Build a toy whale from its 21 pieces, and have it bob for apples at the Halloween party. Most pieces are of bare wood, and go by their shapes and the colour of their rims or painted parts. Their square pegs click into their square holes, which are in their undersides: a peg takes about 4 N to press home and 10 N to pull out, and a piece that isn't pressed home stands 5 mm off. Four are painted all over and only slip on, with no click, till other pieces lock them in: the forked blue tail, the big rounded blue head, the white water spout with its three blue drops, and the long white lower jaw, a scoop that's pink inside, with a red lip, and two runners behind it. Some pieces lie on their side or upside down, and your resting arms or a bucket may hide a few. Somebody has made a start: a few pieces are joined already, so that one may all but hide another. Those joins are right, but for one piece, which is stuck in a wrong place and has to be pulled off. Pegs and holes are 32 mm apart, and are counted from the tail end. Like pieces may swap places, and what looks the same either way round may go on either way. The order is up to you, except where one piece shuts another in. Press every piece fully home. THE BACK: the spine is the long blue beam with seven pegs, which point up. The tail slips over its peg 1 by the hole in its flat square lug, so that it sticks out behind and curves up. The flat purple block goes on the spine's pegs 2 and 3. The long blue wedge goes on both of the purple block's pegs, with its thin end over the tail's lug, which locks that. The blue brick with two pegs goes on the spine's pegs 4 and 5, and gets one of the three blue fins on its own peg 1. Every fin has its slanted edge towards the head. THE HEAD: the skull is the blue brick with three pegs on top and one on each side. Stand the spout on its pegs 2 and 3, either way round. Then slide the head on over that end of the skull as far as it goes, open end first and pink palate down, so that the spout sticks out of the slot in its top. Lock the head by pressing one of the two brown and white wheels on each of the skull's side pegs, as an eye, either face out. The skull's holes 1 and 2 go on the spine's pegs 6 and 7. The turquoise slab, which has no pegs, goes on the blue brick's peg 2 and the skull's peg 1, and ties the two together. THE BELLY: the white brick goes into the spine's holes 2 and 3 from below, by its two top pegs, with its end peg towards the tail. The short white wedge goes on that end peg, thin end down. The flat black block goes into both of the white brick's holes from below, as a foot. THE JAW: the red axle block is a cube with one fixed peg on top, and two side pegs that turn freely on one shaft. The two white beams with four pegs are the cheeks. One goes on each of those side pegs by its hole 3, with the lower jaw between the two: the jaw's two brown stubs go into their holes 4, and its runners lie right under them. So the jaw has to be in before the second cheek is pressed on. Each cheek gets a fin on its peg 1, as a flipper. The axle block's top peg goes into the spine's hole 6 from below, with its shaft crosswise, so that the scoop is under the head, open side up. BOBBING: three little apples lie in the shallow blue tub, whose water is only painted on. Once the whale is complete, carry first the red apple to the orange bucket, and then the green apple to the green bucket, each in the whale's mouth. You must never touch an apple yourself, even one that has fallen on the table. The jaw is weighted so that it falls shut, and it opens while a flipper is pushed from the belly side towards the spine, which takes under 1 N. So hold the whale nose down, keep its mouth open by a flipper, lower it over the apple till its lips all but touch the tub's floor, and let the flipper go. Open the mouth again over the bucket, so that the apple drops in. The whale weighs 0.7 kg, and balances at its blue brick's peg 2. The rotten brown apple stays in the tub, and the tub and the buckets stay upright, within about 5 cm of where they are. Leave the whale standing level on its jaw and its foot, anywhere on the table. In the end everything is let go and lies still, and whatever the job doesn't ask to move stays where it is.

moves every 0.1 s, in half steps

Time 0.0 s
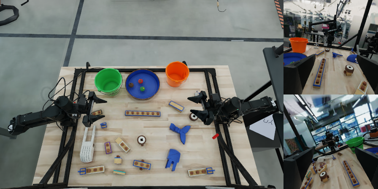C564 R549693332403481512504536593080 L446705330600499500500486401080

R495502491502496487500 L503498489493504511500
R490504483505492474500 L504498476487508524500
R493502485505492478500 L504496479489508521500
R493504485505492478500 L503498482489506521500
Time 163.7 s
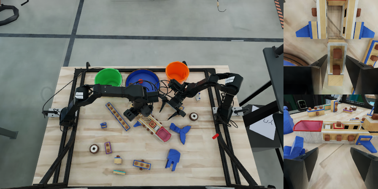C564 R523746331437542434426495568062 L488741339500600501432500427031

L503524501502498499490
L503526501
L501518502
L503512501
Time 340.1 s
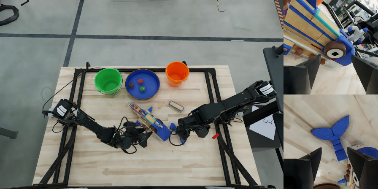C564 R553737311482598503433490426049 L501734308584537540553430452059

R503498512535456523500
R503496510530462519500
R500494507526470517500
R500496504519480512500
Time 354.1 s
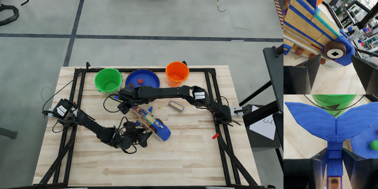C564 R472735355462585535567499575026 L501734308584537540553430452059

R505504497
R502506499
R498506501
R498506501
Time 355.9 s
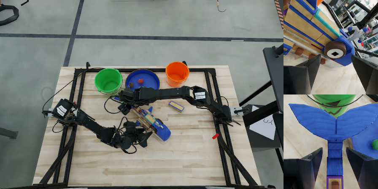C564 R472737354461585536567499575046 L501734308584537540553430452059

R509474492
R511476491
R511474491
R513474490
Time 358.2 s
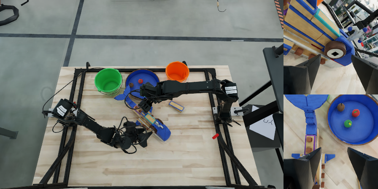C564 R504723352466589530564498576051 L501734308584537540553430452059

R605536500493494488500
R610542497494494490500
R612548493491496489500
R611550491491496489500
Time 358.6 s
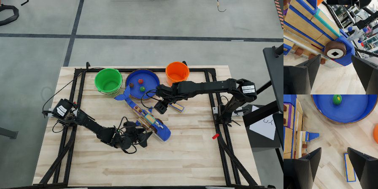C564 R526731351473593525562497579051 L501734308584537540553430452059

R609552488492494491500
R601552486492494491500
R594550485491496493500
R581546487492496495500
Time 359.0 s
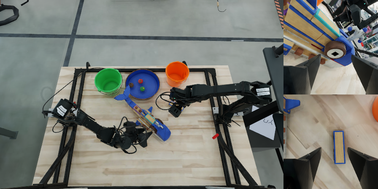C564 R546741349477596518559499581051 L501734308584537540553430452059

R567540488494496494500
R549530489495498496500
R528516492
R510506497
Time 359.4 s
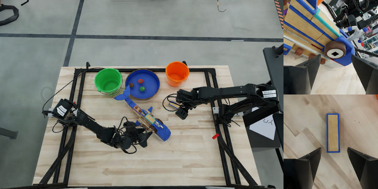C564 R555746347479596516558499581051 L501734308584537540553430452059

hold
hold
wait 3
R498512501
R493522504
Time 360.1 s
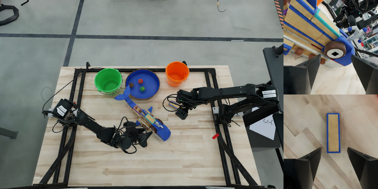C564 R555747347478596516558500581051 L501734308584537540553430452059

R492528502
R491528505
R493528504
R498518504
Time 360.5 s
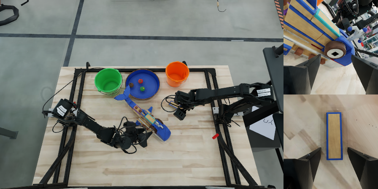C564 R553753348478596516558500581051 L501734308584537540553430452059

R498514501
R497516502
R497514502
R499510503
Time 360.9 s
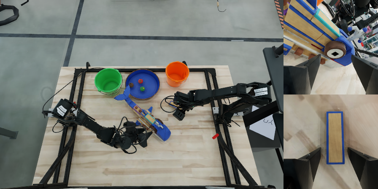C564 R553755348478596516558500581051 L501734308584537540553430452059

R501504502502498499465
R501502502502498499465
R500502500500500500476
R500500500500500500485
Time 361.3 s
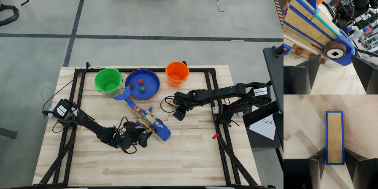C564 R553755348478596516558499582031 L501734308584537540553430452059

R500502500500500500485
R500502500500500500485
R502472499
R502440499
R498422501
R500424500
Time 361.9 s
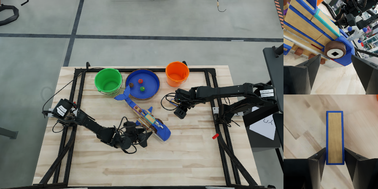C564 R553745348479596516558499582031 L501734308584537540553430452059

R500454500
R500484500
hold
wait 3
L500496496499504503500
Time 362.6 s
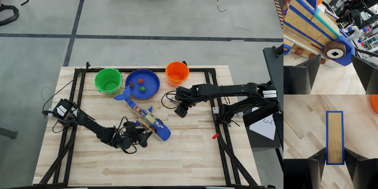C564 R553741348478596516558499582031 L501734307584537540553430452059

L498490485506516510500
L495480468514532520500
L487470454521548527500
L474464445525560529500
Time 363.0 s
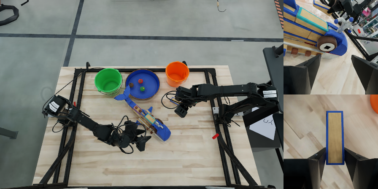C564 R553741348478596516558499582031 L500729301586547522548443434059

L461458439527568530500
L447456439528572527500
L434456444525570522500
L426460451520568518500
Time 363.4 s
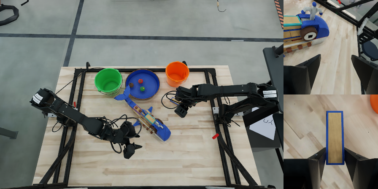C564 R553741348478596516558499582031 L489720290579561490518462409059

L430464461515558514500
L441470468510546508500
L461482482505528504500
L483492491503512501500
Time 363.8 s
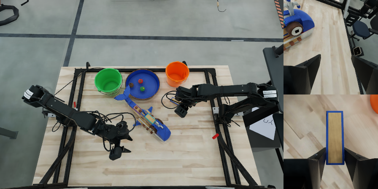C564 R553741348478596516558499582031 L479715285570566473494467406059

L496498498
hold
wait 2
R496498500
R489492502
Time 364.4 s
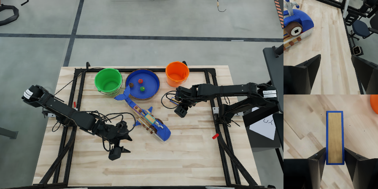C564 R552740348478596516558500582031 L479715284570566473494468406059

R476484503
R464476503500502500490
R454470505
R445466502500504500490
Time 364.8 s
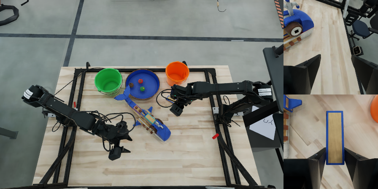C564 R544735349478596516558500581031 L479715284570566473494468406059

R437464503
R428462501500504500490
R425464503
R420466499500504500490
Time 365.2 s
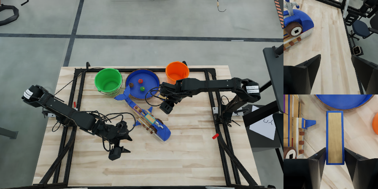C564 R530728349479596516560500580031 L479715284570566473494468406059

R417468498
R415472495500506500490
R419478493
R420480492500506500490
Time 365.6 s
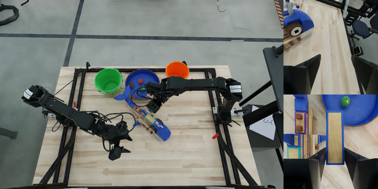C564 R513724348480596517563500578031 L479715284570566473494468406059

R424486490
R428490489501504502490
R434496488
R442500486500504500490
